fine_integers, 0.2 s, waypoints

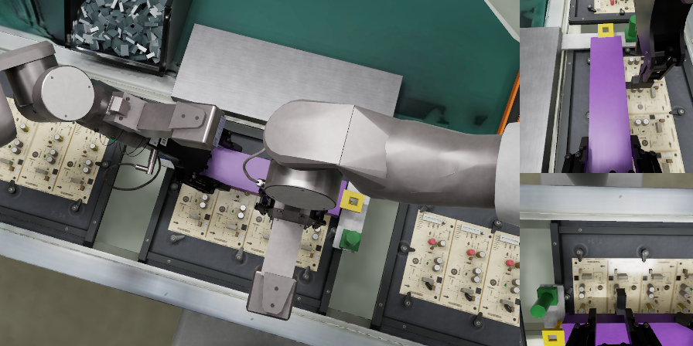R 258 53 64, -7 1 -100, 0 100 1, 33. L 306 157 41, 0 -71 -71, -100 0 0, 50. Camera 141 45 854, 20 8 -98, 27 -96 -2
25763,5296,6428,76,-30685,-87,3312,30628,15693,4105,17599,-17617,7327,5012

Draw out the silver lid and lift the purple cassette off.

25653,6191,5857,109,-30640,-95,3200,30507,15690,3794,17572,-17644,7283,900
